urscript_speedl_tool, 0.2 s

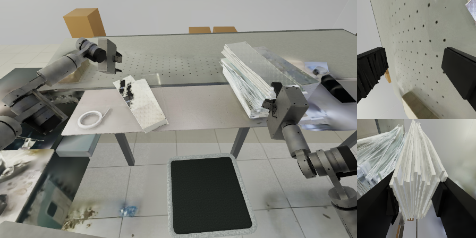R 329 361 482, 15 1 99, -1 -100 1, 32. L -330 443 854, 8 64 76, -7 77 -64, 72. Base. Head 8 46. Camera 550, -1 72 70, 100 2 0

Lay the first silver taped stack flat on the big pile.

speedl(in_tool([-0.062, -0.011, 0.020, 0.00, 0.00, 0.00]), a=5) # right
rq_move(255) # right
speedl(in_tool([-0.002, 0.011, 0.025, 0.00, 0.00, 0.00]), a=5) # left
rq_move(0) # left
set_base([0.000, 0.000, 0.00])
set_head([0.00, 0.00])
